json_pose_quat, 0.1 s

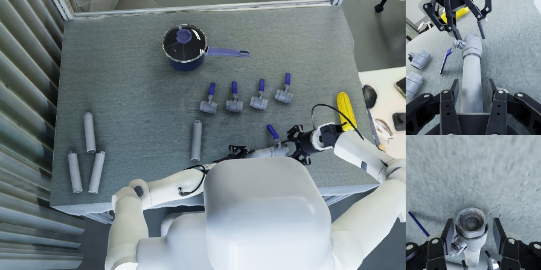R 356 -257 32, 11 43 -90, -98 -10 -17, 52. L 336 -132 34, 38 -80 -47, -85 -9 -52, 47. Camera -6 54 1277, 33 -1 -94, -7 -100 -1
{"right": {"position": [0.356, -0.257, 0.032], "rotation": [0.203, -0.735, 0.638, 0.104], "gripper": 0.052}, "left": {"position": [0.336, -0.132, 0.034], "rotation": [0.126, 0.546, -0.662, 0.498], "gripper": 0.047}}

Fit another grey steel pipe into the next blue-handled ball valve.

{"right": {"position": [0.355, -0.271, 0.061], "rotation": [0.203, -0.733, 0.642, 0.098], "gripper": 0.058}, "left": {"position": [0.327, -0.127, 0.057], "rotation": [0.120, 0.557, -0.656, 0.494]}}
